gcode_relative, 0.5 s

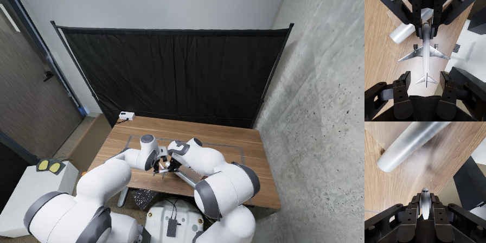R 395 43 142, -17 52 -84, -95 -31 0, 16. L 370 125 197, 2 -6 -100, -95 -31 0, 50. Camera -90 -57 1151, 69 4 -72, 9 -100 3

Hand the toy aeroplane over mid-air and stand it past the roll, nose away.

T1 G91 G1 X-0.8 Y0.3 Z-0.2 A0.0 B0.0 C0.0 S0.0
T2 G91 G1 X0.0 Y-0.6 Z-8.0 A0.0 B-0.2 C0.0 S49.9
